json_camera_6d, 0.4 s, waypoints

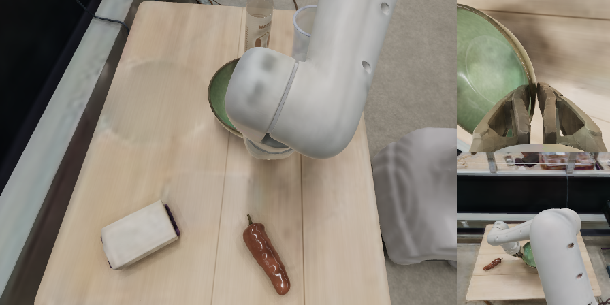R 61 -28 551, -2 9 100, 1 100 -9, 7. Camera 554, 0 -46 -89
{"arm": {"position": [0.061, -0.028, 0.551], "rotation": [1.000, -0.004, 0.019, 0.006, 0.996, -0.094], "gripper": 0.007}}

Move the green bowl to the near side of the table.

{"arm": {"position": [0.125, -0.016, 0.547], "rotation": [1.000, -0.004, 0.012, 0.005, 0.995, -0.097], "gripper": 0.000}}
